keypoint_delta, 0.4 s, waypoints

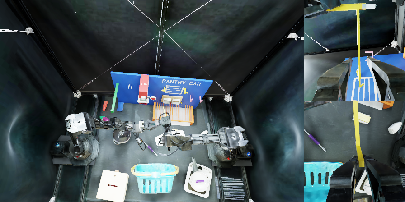R 156 978 257, 20 92 32, 95 -27 17, 7. L 89 1015 349, 99 -13 0, 13 98 16, 25. Camera 1244, 4 89 45, 100 -5 0

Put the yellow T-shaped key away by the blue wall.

R504500502507499501494503498 L511500504501491508495485500
